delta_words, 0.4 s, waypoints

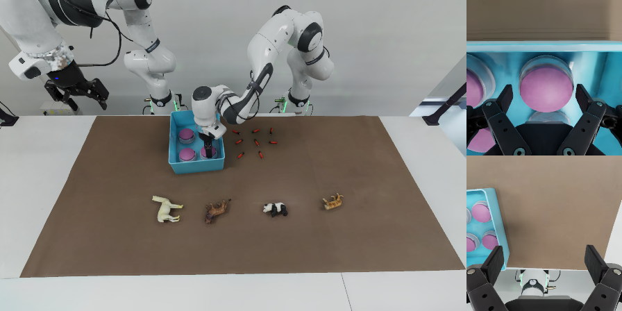R -441 492 529, 1 100 5, -100 1 -6, 87. L -101 853 640, 0 100 1, 13 1 -99, 88. Camera 891, 2 81 58, 100 -2 0

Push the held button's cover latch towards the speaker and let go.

L left 4 down 4 near 2 tipaway 0 close 1
